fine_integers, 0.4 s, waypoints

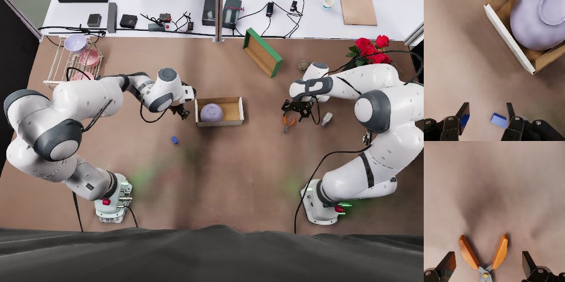R 411 -416 28, -31 9 -95, -34 -94 2, 86. L 361 202 138, -1 1 -100, -53 -85 -1, 52. Camera -147 4 1219, 32 2 -95, 3 -100 -1
41141,-41615,2802,-30231,5293,5032,8630,36098,20199,13826,-30114,8561,248,5184

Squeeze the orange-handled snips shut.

41005,-41183,231,-30042,5498,4871,8196,34174,22228,14130,-28368,14056,-63,4581
